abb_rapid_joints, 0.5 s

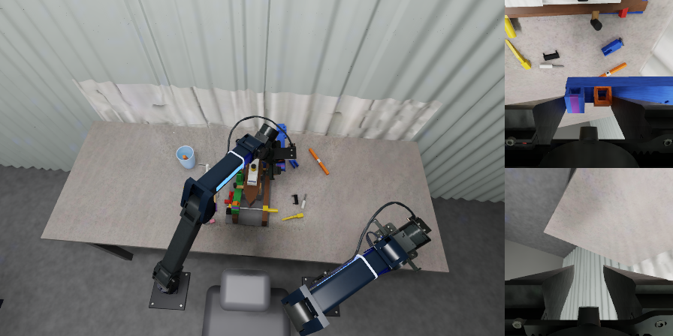R joints -57 52 50 -50 0 0, 138 -469 315, 32 -51 -80, 84 55 -1, 37. L joints -34 135 127 -50 16 54, 451 -112 240, 22 -51 -83, 97 3 24, 58. Camera -82 -27 1173, 47 2 -88, 4 -100 0
T_ROB_R: MoveAbsJ [-57.5,51.6,49.9,-50.3,-0.5,-0.3], vmax, fine, tool0;
T_ROB_R: g_MoveTo 37.2;
T_ROB_L: MoveAbsJ [-34.1,135.2,126.6,-49.7,15.8,53.7], vmax, fine, tool0;
T_ROB_L: g_MoveTo 57.8;

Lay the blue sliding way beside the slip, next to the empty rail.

T_ROB_R: g_MoveTo 38.1;
T_ROB_L: MoveAbsJ [-37.8,148.5,128.3,-49.3,14.2,51.6], vmax, fine, tool0;
T_ROB_L: g_MoveTo 16.7;
